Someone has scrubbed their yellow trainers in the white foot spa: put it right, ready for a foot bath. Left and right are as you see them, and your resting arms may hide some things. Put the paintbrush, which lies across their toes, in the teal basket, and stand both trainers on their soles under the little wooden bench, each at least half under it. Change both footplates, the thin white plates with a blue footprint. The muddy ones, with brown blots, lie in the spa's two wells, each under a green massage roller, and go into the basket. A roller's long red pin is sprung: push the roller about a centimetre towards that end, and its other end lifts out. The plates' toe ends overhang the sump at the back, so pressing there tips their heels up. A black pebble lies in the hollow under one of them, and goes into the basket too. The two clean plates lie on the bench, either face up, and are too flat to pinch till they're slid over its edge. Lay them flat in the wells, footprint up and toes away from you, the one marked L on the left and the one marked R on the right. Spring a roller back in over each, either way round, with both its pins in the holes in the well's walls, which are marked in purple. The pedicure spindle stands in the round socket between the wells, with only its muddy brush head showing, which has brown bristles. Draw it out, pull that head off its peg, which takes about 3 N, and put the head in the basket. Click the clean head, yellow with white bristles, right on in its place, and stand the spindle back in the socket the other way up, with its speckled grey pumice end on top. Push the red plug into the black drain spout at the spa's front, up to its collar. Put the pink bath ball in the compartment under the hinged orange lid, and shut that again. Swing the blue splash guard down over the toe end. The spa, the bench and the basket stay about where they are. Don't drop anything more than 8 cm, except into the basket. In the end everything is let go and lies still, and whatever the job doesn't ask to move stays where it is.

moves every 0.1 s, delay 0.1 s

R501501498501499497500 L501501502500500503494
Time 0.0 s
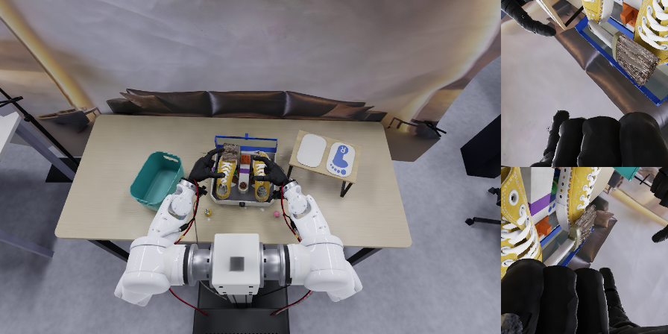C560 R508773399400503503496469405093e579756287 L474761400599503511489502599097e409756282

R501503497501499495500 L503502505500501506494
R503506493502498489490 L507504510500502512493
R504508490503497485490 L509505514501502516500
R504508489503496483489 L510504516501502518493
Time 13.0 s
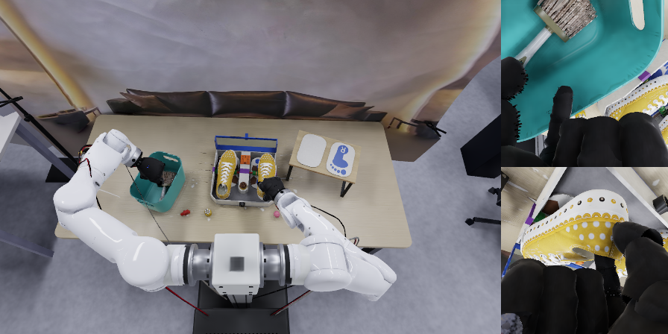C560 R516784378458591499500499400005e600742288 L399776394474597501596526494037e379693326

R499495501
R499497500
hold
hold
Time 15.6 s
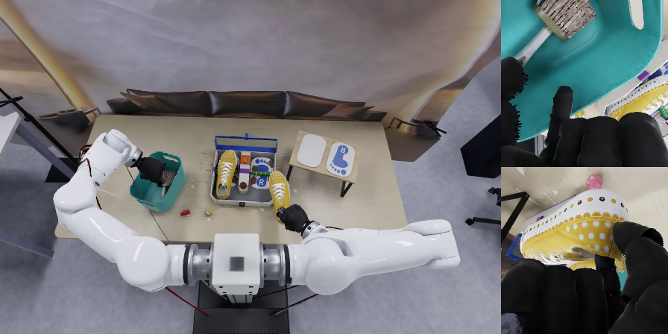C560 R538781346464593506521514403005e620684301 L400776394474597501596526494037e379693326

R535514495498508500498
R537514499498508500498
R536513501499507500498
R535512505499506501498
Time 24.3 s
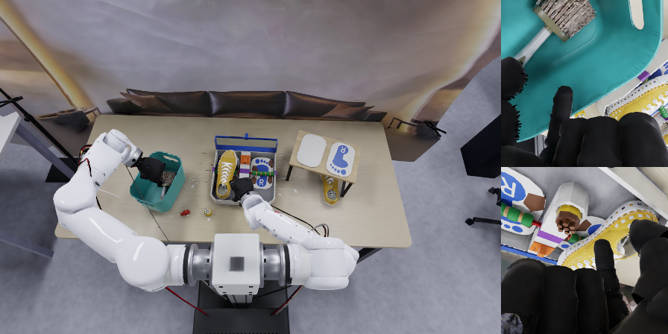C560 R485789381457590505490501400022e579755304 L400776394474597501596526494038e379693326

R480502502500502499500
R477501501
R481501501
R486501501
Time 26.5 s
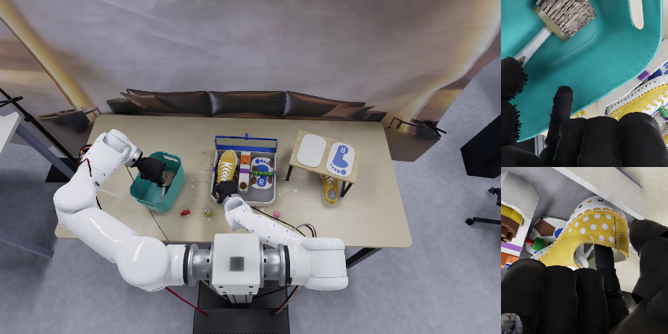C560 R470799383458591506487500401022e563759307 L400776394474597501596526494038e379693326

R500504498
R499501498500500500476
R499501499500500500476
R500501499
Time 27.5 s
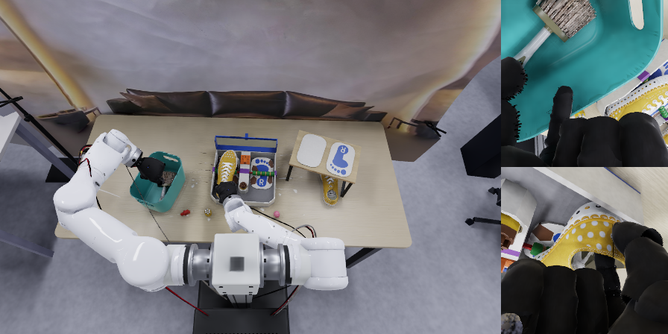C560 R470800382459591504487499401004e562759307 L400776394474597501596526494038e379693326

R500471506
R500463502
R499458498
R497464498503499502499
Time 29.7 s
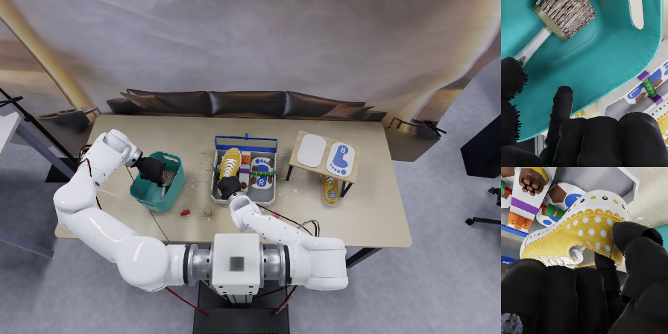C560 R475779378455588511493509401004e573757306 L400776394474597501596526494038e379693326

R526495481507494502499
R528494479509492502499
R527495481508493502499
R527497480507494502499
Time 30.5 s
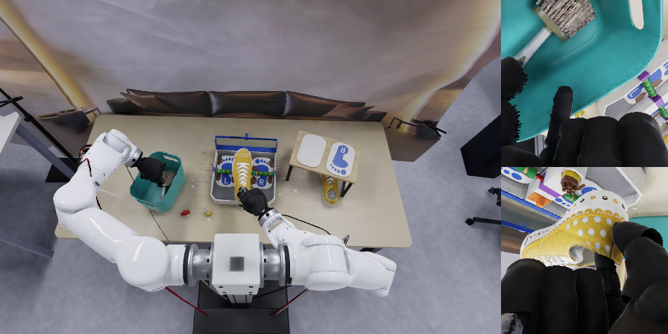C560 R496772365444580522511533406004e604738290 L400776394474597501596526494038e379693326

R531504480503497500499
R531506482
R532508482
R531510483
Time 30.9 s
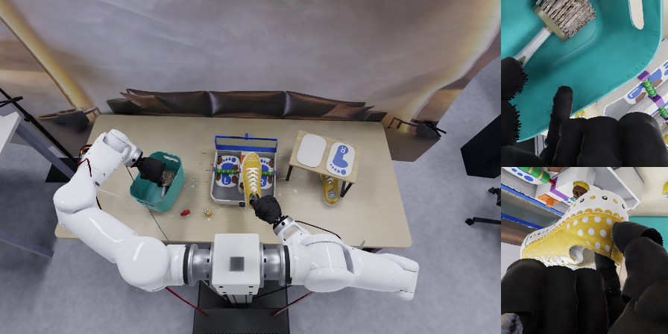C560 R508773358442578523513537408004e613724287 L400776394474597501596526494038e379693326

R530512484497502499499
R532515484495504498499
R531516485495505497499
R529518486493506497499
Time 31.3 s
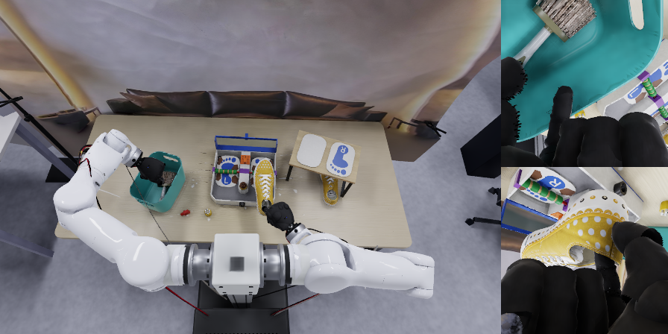C560 R520777352443579523510534407004e618712287 L400776394474597501596526494038e379693326

R530521487491507497499
R529521488492507497499
R529520490492507497499
R531522491490507497499
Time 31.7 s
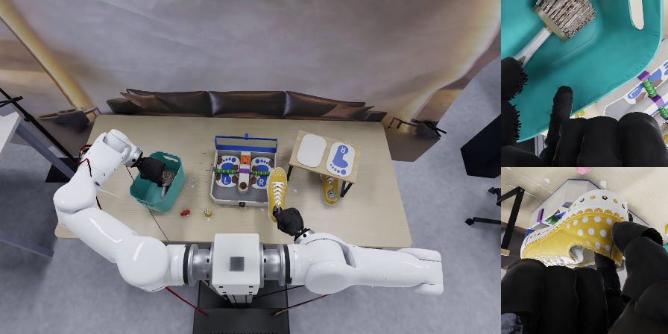C560 R531784348448583519502524403004e620705288 L400776394474597501596526494038e379693326

R529521493491507496499
R529519498492506497499
R532519503492505497499
R532518506493504496499
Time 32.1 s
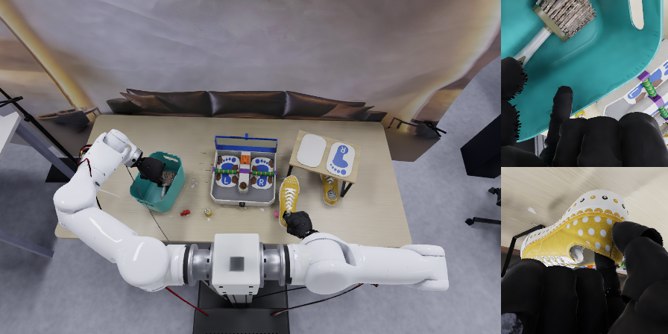C560 R542791347452587513493511401004e620701289 L400776394474597501596526494038e379693326

R529514514496503497499
R528512522497502498499
R527510524498502498499
R525506528499500498499
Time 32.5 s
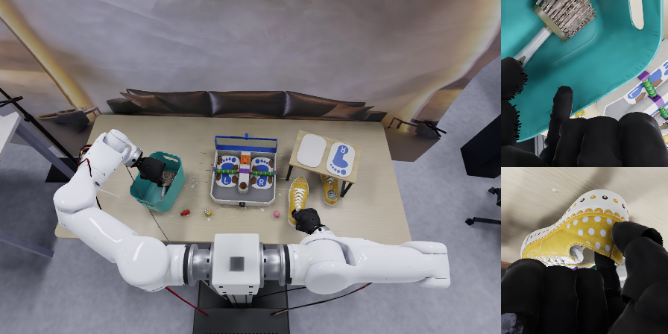C560 R553797353454589509490505401004e621699291 L400776394474597501596526494038e379693326

R522505531
R521503532
R520503532501499499499
R520504534501498499499
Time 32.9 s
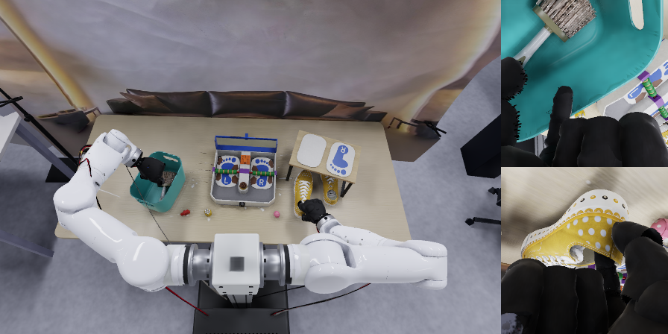C560 R559799364455589507492503400004e620701291 L400776394474597501596526494038e379693326

R518503530501498499499
R516503531501498499499
R515503532500497499499
R513501527
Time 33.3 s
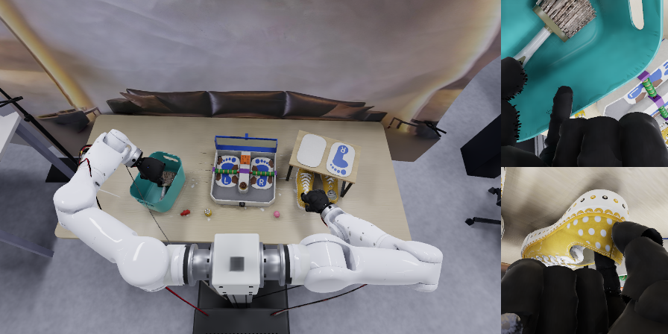C560 R564801375455589504497503400004e619707291 L400776394474597501596526494038e379693326

R511501523501498500499
R509503519500497500499
R510502520501498499499
R508500517e495515501
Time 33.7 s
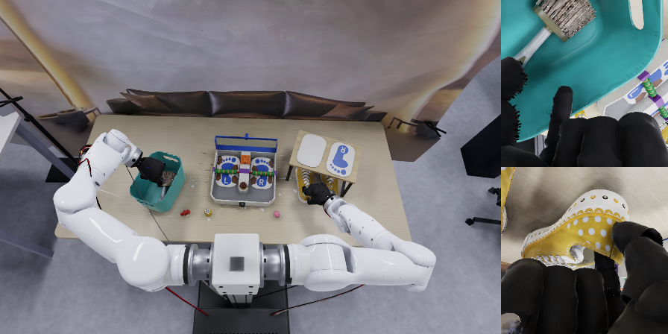C560 R567802384455589502502504400004e618713292 L400776394474597501596526494038e379693326

R506500511500500500499e496511500
R505504507
R505508504
R503507505500500500499
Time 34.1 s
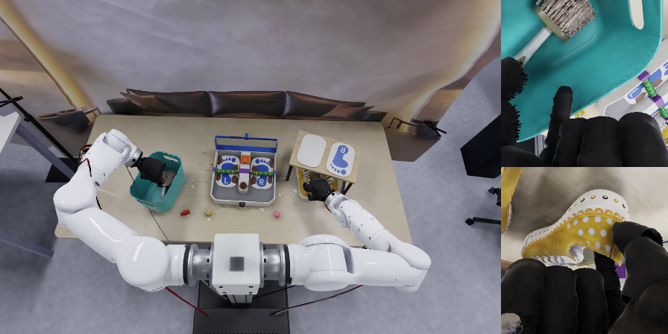C560 R568803388455589502503504400004e616718292 L400776394474597501596526494038e379693326

R503505503
R503505503
R503507502
R502505501
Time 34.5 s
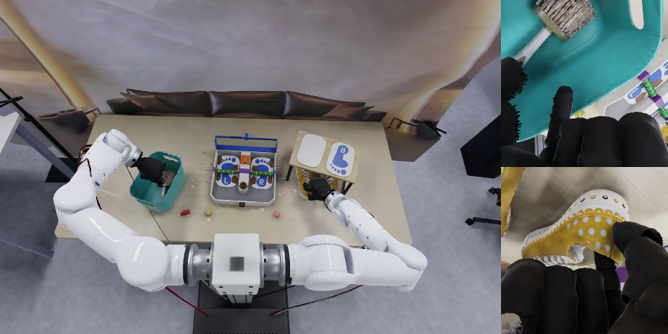C560 R568805389455589502504504400004e615720293 L400776394474597501596526494038e379693326

R502503500
R503502500499500499525
R503502500499500499525
R503502499499501500513
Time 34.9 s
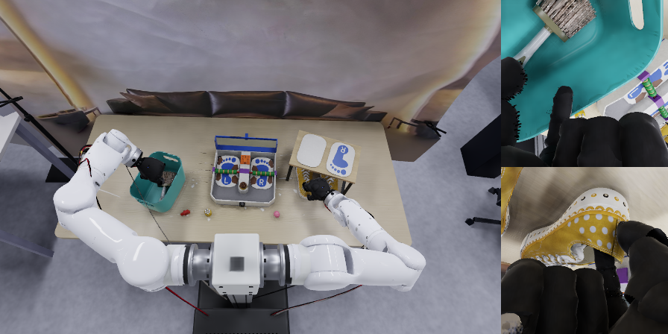C560 R568805389455589502504505400015e615721293 L400776394474597501596526494038e379693326

R503503498
R502503498
R502502498
R501502499
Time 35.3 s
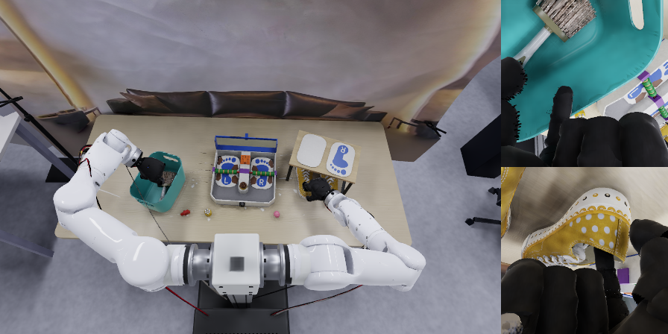C560 R568805389455589502504504400022e615721293 L400776394474597501596526494038e379693326

hold
hold
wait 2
L502498499500497498500
L504497499500495497500
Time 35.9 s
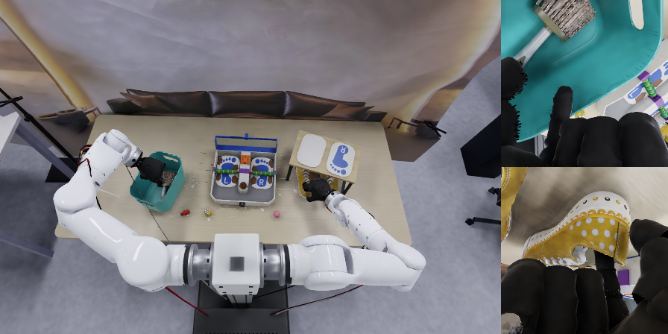C560 R569806389455589502503504400022e615721293 L400776394475597501597525495038e379693326

L508494498500489494500
L512491497500485492500
L512490496500484491500
L513490496500484490500
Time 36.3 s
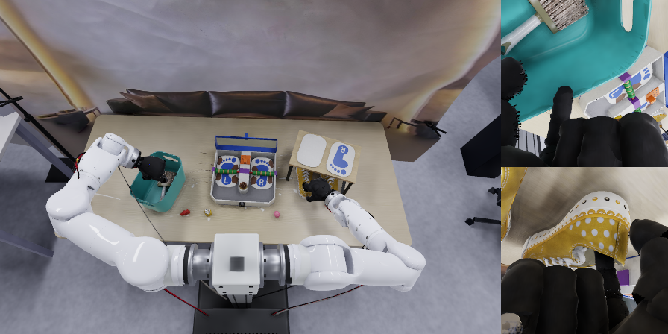C560 R569806389455589502503504400022e615721293 L404773394484599498598517512038e375693320

L513490496500484490500
L513491496500484490500
L513491495500484490500
L513491494499484491500
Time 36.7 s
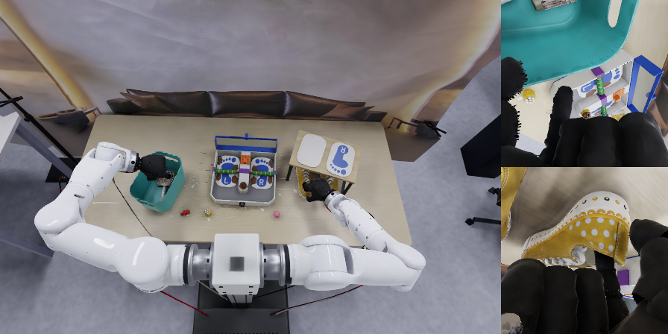C560 R569806389455589502503504400022e614721293 L409769393499600497593502536038e371694311

L513490495499484491496
L514490495500484491500
L513491495500484491500
L514492494500484491500
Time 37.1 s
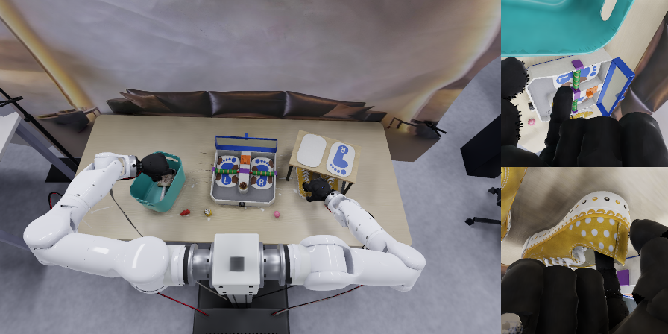C560 R569806389455589502503504400022e614721293 L415765392514599498581490558036e369694302

L514494494500483492500
L515495492500483493500
L515498491500483494500
L516500490499482494500
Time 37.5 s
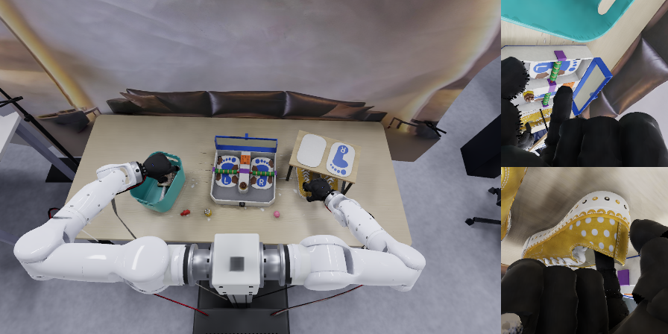C560 R569806389455589502503504400022e614721293 L420762391525597505562481576036e367693293

L516503489499482496500
L516506487499482498500
L516510486499482500500
L516514485498482502500
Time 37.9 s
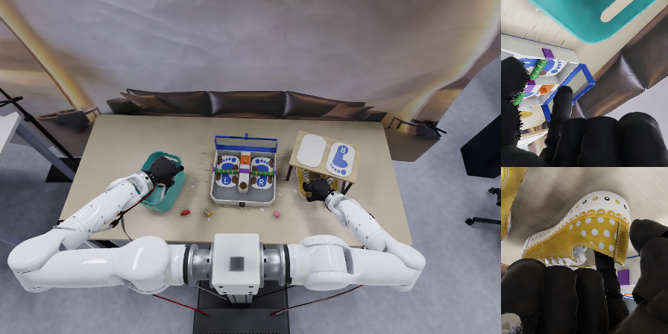C560 R569806389455589502503504400022e614721293 L425763389526596513537478590036e367693287

L515519484497483505500
L515522483496484507500
L515526483496486509496
L514529483496487511500
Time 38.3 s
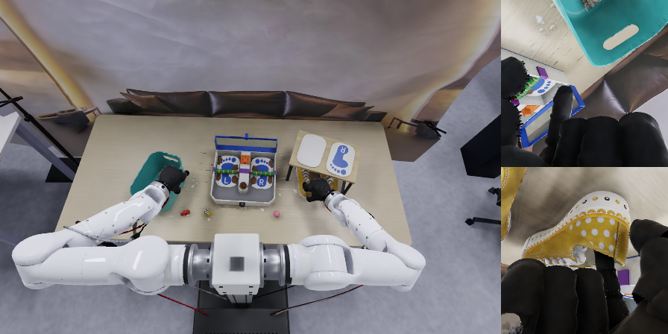C560 R569806389455589502503504400022e614721293 L429770384513598515514483598035e367694291

L512532483495489513500
L511533483494490513500
L509534483493490514500
L508535484494490514500e523531542
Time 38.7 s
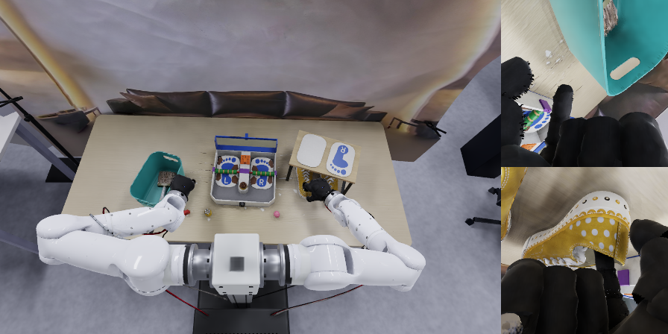C560 R569806389455589502503504400022e614721293 L432782378491599509498491600032e371701307

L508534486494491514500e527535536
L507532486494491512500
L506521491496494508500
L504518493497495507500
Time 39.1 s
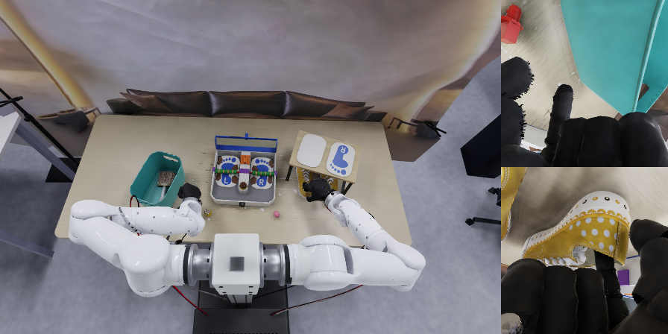C560 R569806389455589502503504400023e614721293 L434794373473596499486497599032e380713322

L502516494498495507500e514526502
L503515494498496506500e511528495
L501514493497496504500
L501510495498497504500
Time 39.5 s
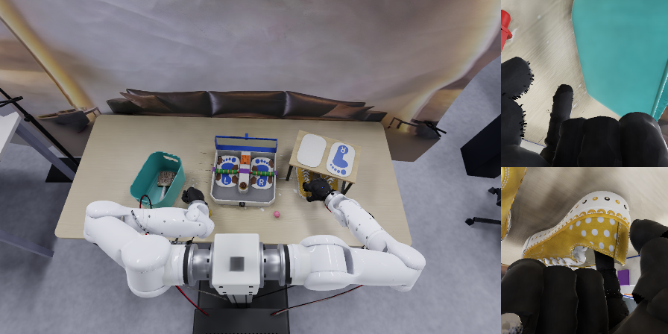C560 R569806389455589502503504400023e614721293 L435800371464593494480499598032e386721325

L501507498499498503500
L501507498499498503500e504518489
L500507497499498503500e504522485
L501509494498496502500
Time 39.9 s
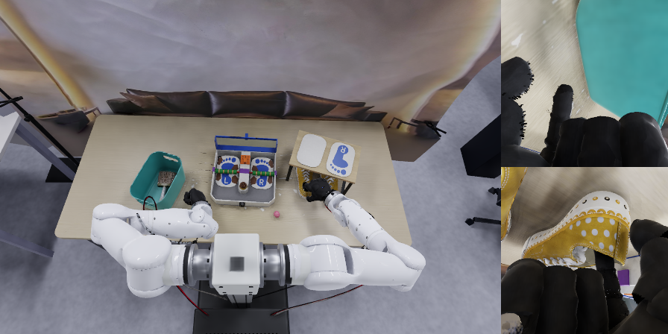C560 R569806389455589502503504400023e614721293 L435802370460591491477499597032e389726325

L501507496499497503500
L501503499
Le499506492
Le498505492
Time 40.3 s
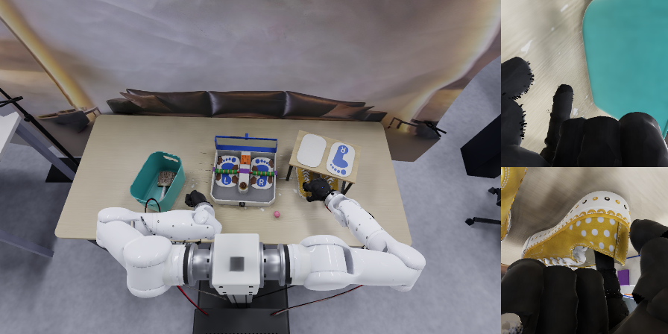C560 R569806389455589502503504400023e614721293 L436804369458590489474500597032e391730323

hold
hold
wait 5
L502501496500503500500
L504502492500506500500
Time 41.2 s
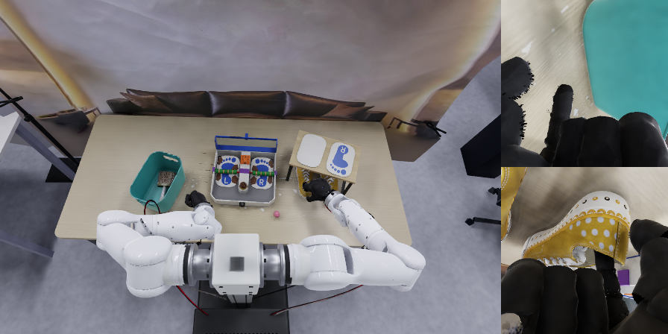C560 R569806389455589502503504400023e614721293 L436805369457590489475499597032e391732321

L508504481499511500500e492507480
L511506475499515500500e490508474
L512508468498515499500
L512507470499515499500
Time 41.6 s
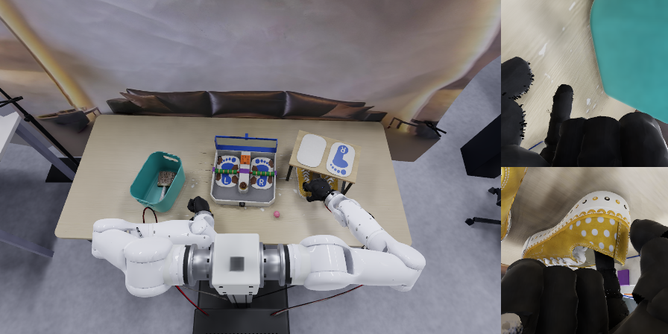C560 R569806389455589502503504400023e614721293 L439806363456590497491499600032e388733315

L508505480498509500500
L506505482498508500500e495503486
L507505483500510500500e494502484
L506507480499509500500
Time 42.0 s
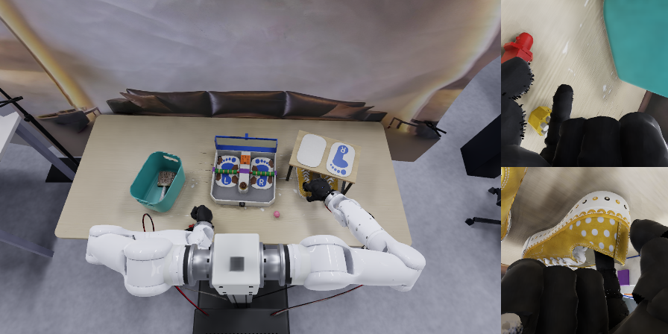C560 R569806389455589502503504400023e614721293 L443807356456590504507499600032e386733310

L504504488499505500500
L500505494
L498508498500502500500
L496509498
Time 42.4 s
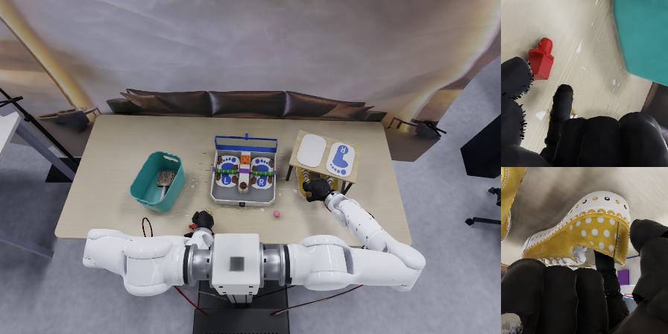C560 R569806389455589502503504400023e614721293 L445810352457590507514499599032e385733307

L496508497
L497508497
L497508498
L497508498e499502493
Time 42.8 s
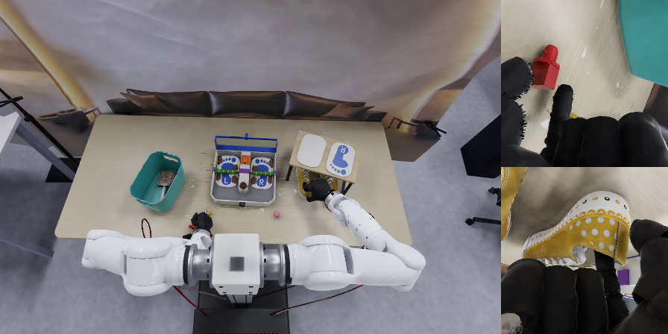C560 R569806389455589502503504400023e614721293 L443812352457590507515499599032e384734307

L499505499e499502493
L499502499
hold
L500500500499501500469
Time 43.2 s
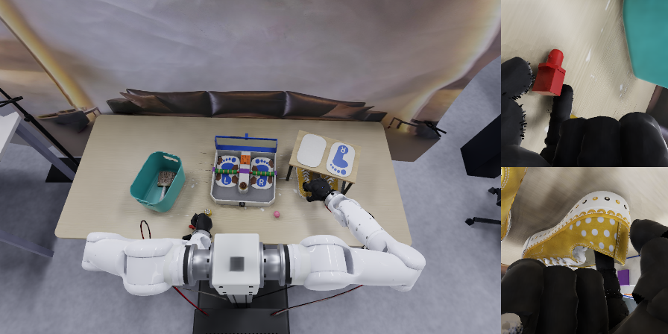C560 R569806389455589502503504400023e614721293 L442814351457590507515500599032e384734305

L500500500500501500469
L500499500500500500494
L501500499500500500493
L501501499499500500493
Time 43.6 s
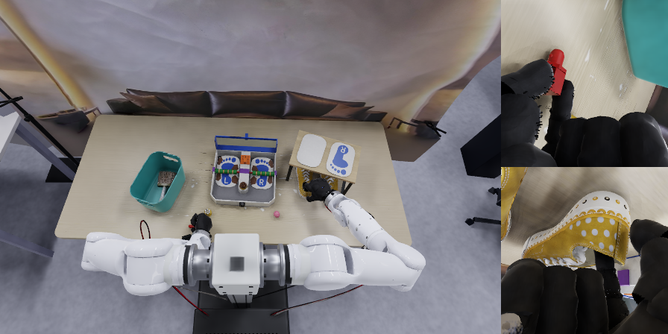C560 R569806389455589502503504400023e614721293 L442814351457590507515500599011e384734305

hold
hold
hold
hold
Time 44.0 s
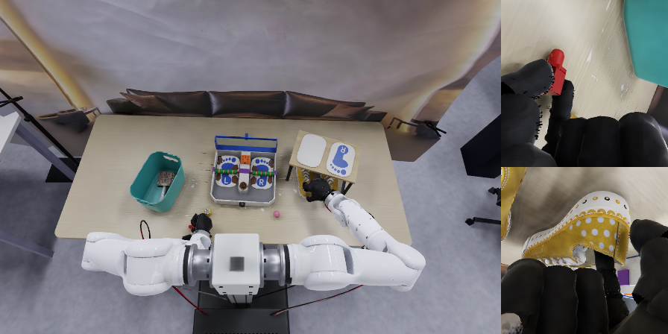C560 R569806389455589502503504400023e614721293 L442814351457590506515500599011e384734305

L500492500
L500484500
L511479502502505500493
L523478504503511501493
L532485503503515501493
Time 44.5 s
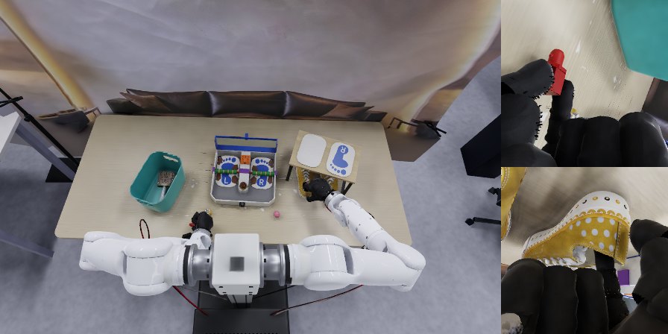C560 R569806389455589502503504400023e614721293 L445808352456589510520499598011e383733305

L535491504504516501493
L524496502503511501493
L523496502503511501493
L530495504503515501493
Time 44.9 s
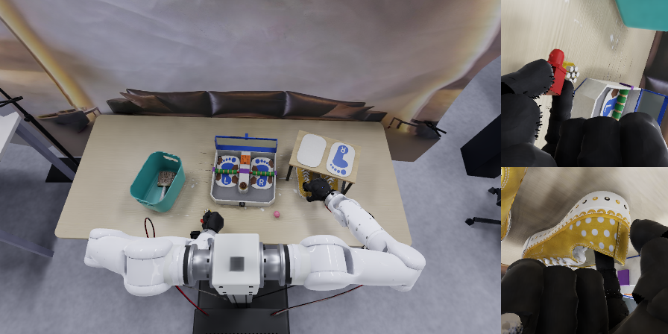C560 R569806389455589502503504400023e614721293 L457804353458588522539495592011e386734308

L523496503502511501493
L519498503503511501493e503503500
L525498503505516501493e502503500
L526499503505518500493
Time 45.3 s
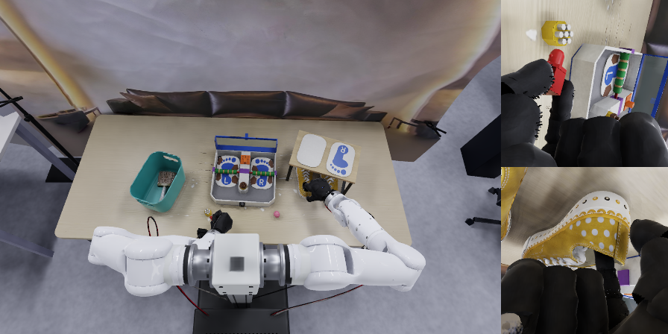C560 R569806389455589502503504400023e614721293 L468802355462586534556492582011e387735310

L524500503505518500493
L519502504505517501493
L517503504506517501493
L515504504506518500493
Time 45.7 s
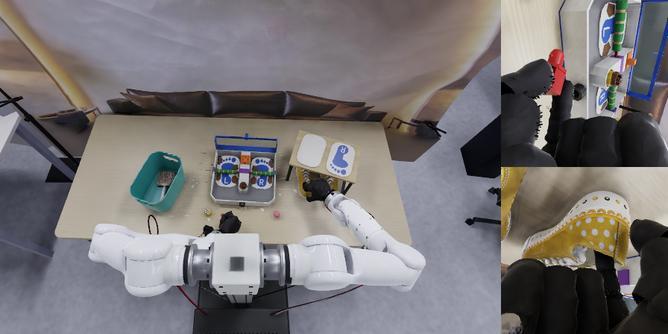C560 R569806389455589502503504400023e614721293 L478802356474583549576486564011e388734312

L513505503506518500493
L510506504506517500493
L510506504506517499493
L508507505506517499493
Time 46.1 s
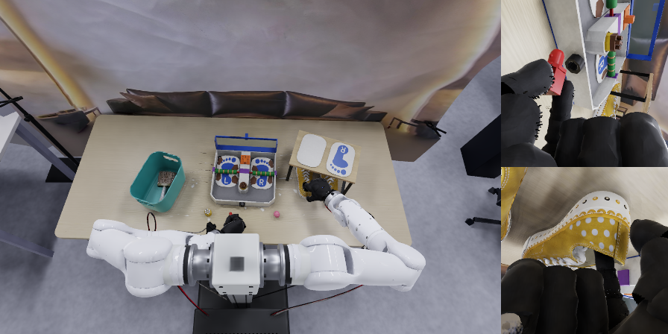C560 R569806389455589502503504400023e614721293 L485804357490578561590480540011e387732315

L508507505506517499493
L508507505506517499493
L509507505506517499493
L508507506506515499493e504501505
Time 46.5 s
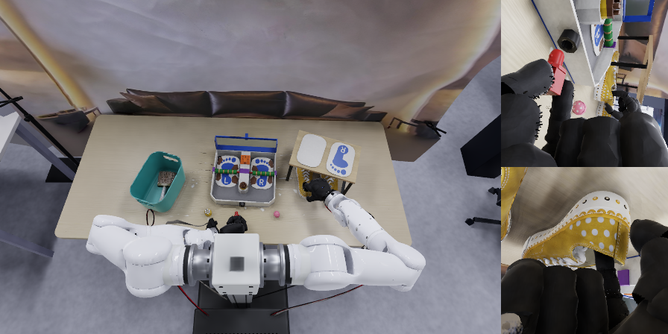C560 R569806389455589502503504400023e614721293 L489806358508573568596476514011e387730317

L506507507505512500493e504502503
L504506507503509500493
L502502505502504499493
L501502507
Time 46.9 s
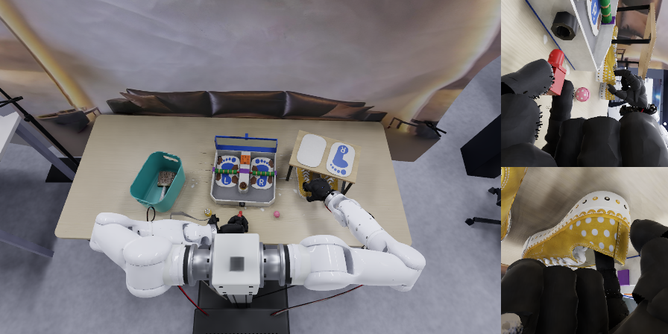C560 R569806389455589502503504400023e614721293 L492809360520569569597475497011e389731319

L501503506501501500493
L501504507
L500503508
L501501506
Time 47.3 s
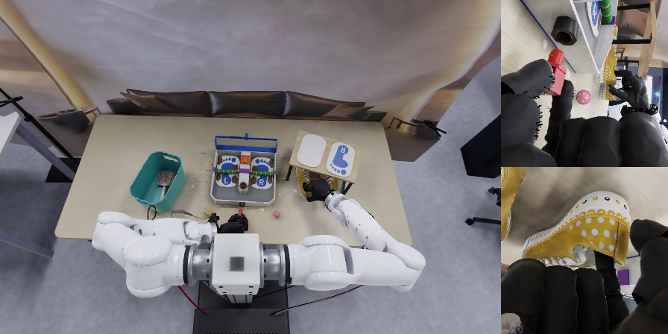C560 R569806389455589502503504400023e614721293 L492810362521569569597475495011e390731320

L500500503
hold
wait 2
L501499505501498500493
L503499507501497500493
